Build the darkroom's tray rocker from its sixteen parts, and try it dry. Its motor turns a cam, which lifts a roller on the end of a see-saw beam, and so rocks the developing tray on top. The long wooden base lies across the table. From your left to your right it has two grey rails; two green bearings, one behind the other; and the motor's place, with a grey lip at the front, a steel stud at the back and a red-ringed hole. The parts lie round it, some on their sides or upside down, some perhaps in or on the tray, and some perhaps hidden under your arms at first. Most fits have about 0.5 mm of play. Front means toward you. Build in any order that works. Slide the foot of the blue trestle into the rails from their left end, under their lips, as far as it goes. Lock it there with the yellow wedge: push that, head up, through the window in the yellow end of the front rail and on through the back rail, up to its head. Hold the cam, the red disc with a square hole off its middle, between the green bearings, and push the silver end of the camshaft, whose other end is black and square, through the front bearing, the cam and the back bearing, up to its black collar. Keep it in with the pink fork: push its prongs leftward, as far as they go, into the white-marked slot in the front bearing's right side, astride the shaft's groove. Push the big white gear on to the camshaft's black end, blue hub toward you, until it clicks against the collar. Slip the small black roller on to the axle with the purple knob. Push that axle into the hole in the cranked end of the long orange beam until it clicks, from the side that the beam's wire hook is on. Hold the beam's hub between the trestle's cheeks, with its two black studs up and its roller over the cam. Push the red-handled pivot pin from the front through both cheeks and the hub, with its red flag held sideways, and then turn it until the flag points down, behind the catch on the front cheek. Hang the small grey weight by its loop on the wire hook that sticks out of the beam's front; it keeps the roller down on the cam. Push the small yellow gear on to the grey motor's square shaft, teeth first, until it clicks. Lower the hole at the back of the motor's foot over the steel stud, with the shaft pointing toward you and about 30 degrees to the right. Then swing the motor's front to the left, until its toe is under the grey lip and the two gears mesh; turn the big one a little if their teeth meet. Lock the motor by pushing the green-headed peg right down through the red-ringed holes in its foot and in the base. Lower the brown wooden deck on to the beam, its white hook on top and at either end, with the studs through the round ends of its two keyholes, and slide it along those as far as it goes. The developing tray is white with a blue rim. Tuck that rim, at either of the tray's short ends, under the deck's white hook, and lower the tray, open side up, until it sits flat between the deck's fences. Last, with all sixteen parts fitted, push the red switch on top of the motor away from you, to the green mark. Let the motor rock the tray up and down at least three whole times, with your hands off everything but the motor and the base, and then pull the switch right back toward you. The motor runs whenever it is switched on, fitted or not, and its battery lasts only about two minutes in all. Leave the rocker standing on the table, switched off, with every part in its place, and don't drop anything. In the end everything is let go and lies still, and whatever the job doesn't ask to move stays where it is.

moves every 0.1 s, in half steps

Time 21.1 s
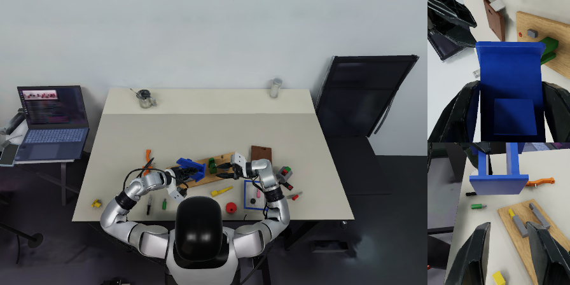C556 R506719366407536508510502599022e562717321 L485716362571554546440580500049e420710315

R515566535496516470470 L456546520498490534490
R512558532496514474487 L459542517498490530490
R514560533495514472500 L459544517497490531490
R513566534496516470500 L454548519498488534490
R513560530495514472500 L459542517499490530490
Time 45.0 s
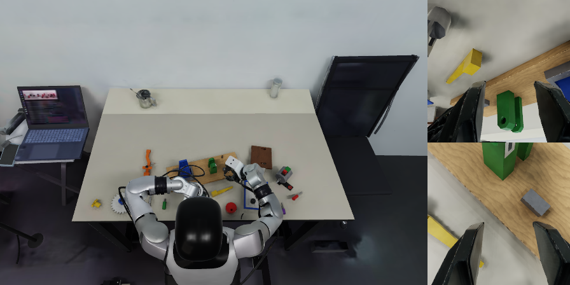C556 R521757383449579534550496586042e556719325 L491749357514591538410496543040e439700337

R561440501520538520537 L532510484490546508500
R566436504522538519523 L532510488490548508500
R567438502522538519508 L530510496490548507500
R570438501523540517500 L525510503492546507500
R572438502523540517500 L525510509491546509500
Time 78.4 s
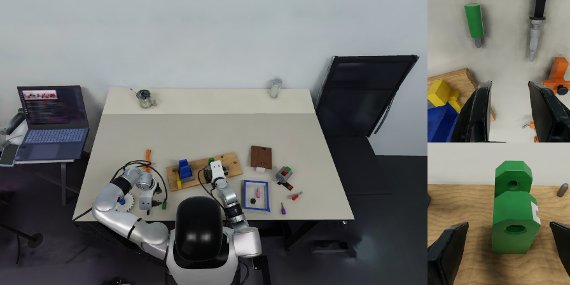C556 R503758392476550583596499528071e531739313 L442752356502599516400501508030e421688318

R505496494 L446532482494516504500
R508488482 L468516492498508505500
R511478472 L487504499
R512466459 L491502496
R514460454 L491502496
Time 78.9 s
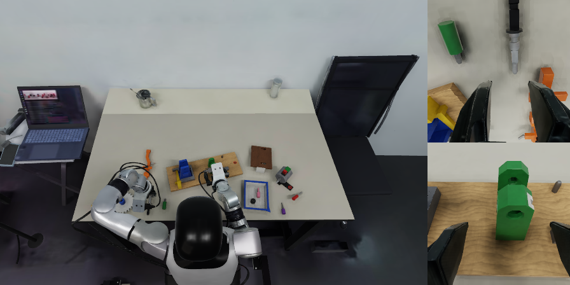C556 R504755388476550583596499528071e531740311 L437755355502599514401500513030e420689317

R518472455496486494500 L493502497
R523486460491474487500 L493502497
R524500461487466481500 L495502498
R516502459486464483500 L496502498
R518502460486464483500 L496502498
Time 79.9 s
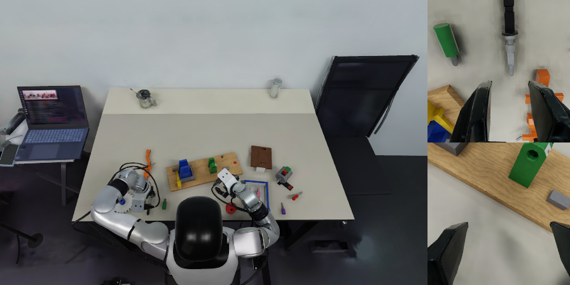C556 R513752370457571556569486571071e556729313 L436755355500599514401499513030e420689316

R517500462487464485500
R523498464488464483500
R521498463488464483500
R523498464488464483500
R522498466490466484500
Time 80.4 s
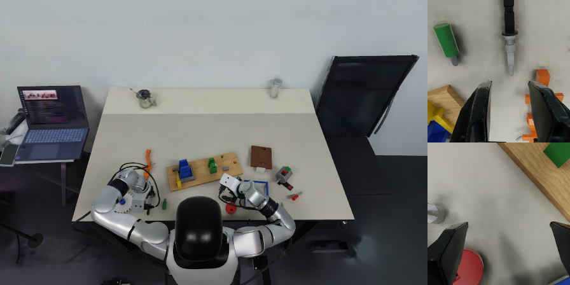C556 R518752361454582534543487589071e565717314 L436755355500599514401499513030e420689316

R526498468490466484500
R527498470490466482500
R526496472490466482500
R528496471491466481500
R530498472491466481500
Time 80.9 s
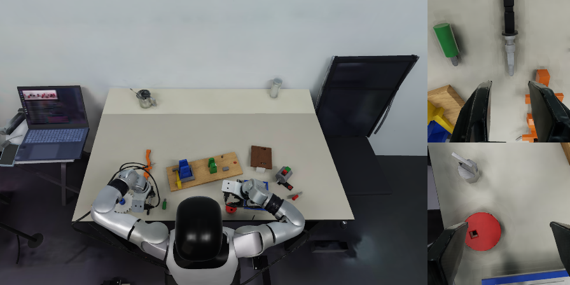C556 R522752352458590513514492599071e570707314 L436755355500599514401499513030e420689316

R530498472491466481500
R527498475490468482500
R524498487495480487500
R518506495498488490500
R513510499501494492500
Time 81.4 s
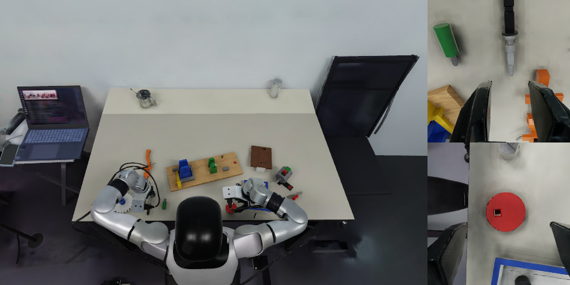C556 R525753346466594498493499600071e570703315 L436755355500599514401499513030e420689316

R512510503502494495500
R507510503502494495500
R507510503502494495500
R507510503501494494500
R509508504502496496500
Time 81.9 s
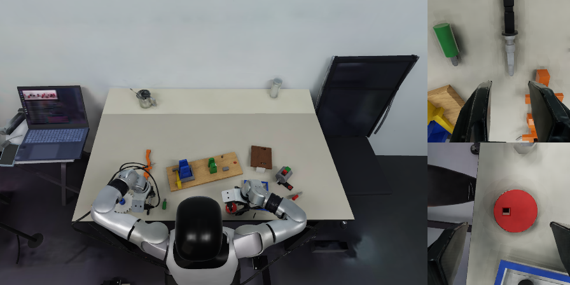C556 R525757344470595494485502599071e570704315 L436755355500599514401499513030e420689316

R507502508
R508498510
R508496512503504497500
R508496512503504497500
R509496513505506498500
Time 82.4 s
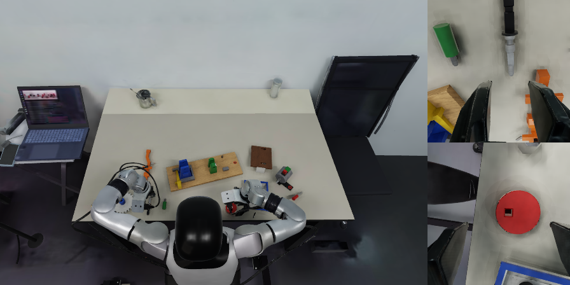C556 R526757343471595493483502599071e570704316 L436755355500599514401499513030e420689316

R508496512504506500500
R505496513504504500500
R502498510
R502498505
hold
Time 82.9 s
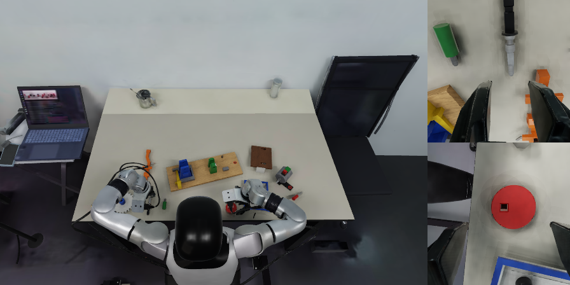C556 R527757345471596495485501599071e570704315 L436755355500599514401499513030e420689316

hold
hold
hold
R495518502 L496518498498494499500
R491532505501502498500 L495534498496488498500
R492536503 L495536502498488499500
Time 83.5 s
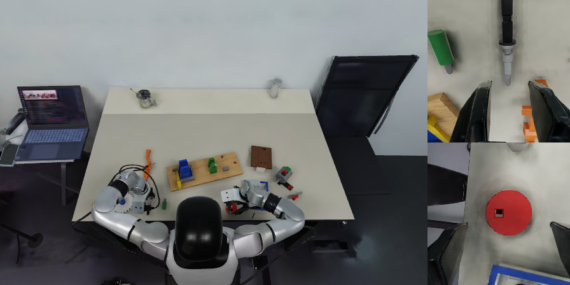C556 R525759346471596496485500599071e569706316 L435759354500599512400499509030e420691317

R498534499 L499530506500492500500
R497530497 L502524505
R497526497 L500522504500496500500
R497522497 L500520504
R499516497 L501514503
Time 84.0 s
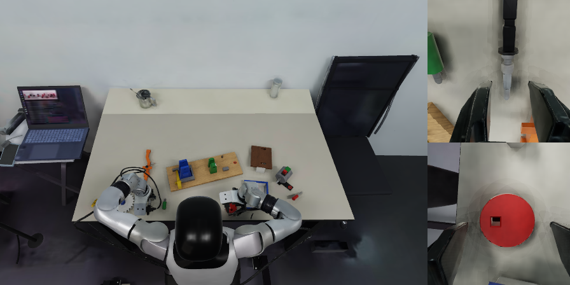C556 R524764346472596497487500599071e568709317 L435764354500599511400499505030e420693318

R498516495 L501512503
R496518494 L503514503
R494520493 L503518503
R496516494 L503514503
R500512496 L501508503
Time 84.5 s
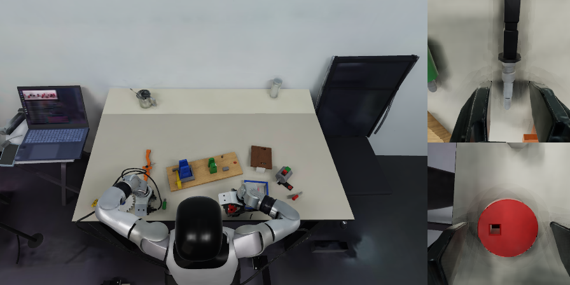C556 R523767346472596497487500599071e567711317 L435767354500599512400499505030e421694319

R500508496
R498506495500500500460 L502502501500500500470
R499504493500500500460 L504502502500500500470
R499504493498500499460 L504502502500500500483
R500504496498500499460 L502500501500500500494
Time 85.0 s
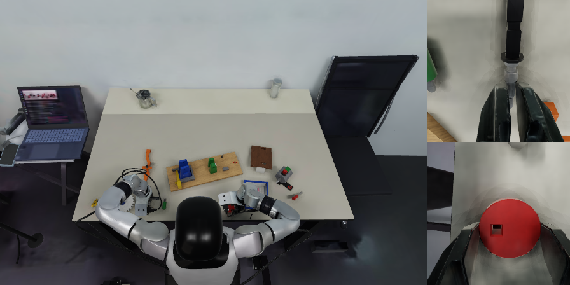C556 R523767346472596497487499599048e567711317 L435767355500599512400499505007e421695319

R500504496498500499460 L502500501500500500494
R500502496498500499460 L500500500500500500494
R500502496
R500502496
R500502496
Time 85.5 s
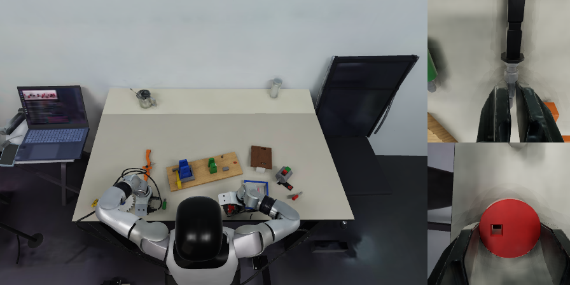C556 R523767346472596497487499599048e567710317 L435767355500599512400499505006e421694319

R499502497
R499502497
hold
R499502497
hold
R499502497
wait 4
R504468502506490501490 L515474500500488500494
R510434507515482500490 L529448500500478500494
R511426514526472501490 L553454500498464495494
R502434521532468506490 L565474501499458493494
R500450520532464506490 L567492502498454495494
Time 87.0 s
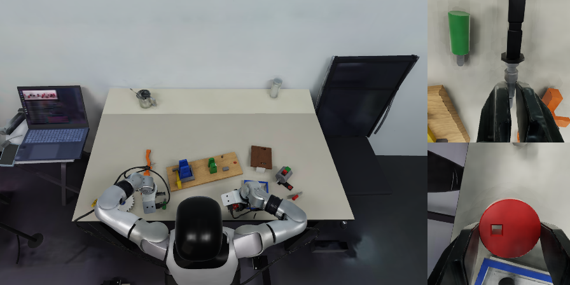C556 R526758347473596505472487595048e571703314 L441761355495599512401497484006e421693320

R504452526538464504490 L568494504500452496494
R504452526538464504490 L566494504500452496494
R505452524538464504490 L566494504500452496494
R501452522536464503490 L564494505500452496494
R503452523536464503490 L564494505501452498494
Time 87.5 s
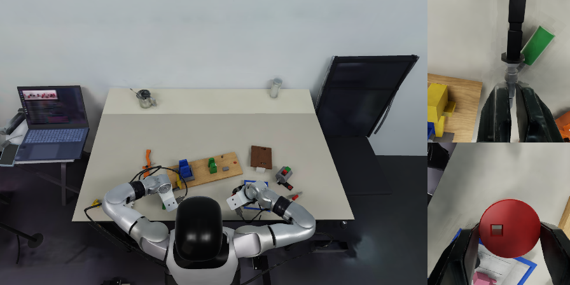C556 R528749351468592521450465579048e574696308 L455761356492599509413497451006e425696326

R506452525536466503490 L564492505501450498494
R507452523536464503490 L564492505501450498494
R507452523536464503490 L561492506502450496494
R507452523537466501490 L561492506502452496494
R507452523536466503490 L558490508503450497494
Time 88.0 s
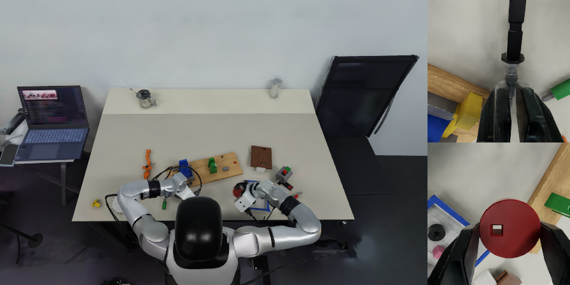C556 R530741354459585534433447553048e574689303 L469761356490599505435497424006e435701334

R508452521537466501490 L562490508501452498494
R511454520537466501490 L560488512503450499494
R511454520537466501490 L558488513503450499494
R511452520534466502490 L556490512503450497494
R511452518535466500490 L559490511503450497494
